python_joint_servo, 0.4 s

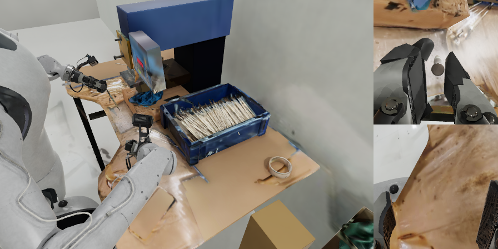R joints -55 -35 42 -103 -12 -41 42, 331 -69 116, -3 89 -46, 91 -16 -38, 63. L joints 124 -74 -126 -126 11 -21 -52, 310 320 157, 78 -48 -40, -15 -76 63, 7. Camera 212 -709 751, 35 67 -66, 88 -47 0
right.servo_j([-0.965, -0.613, 0.731, -1.806, -0.202, -0.708, 0.731])
right.gripper.move(0.063)
left.servo_j([2.166, -1.292, -2.192, -2.194, 0.193, -0.358, -0.905])
left.gripper.move(0.007)

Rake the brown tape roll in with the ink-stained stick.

right.servo_j([-0.949, -0.615, 0.709, -1.760, -0.124, -0.724, 0.732])
right.gripper.move(0.064)
left.servo_j([2.165, -1.286, -2.237, -2.179, 0.212, -0.361, -0.894])
left.gripper.move(0.000)
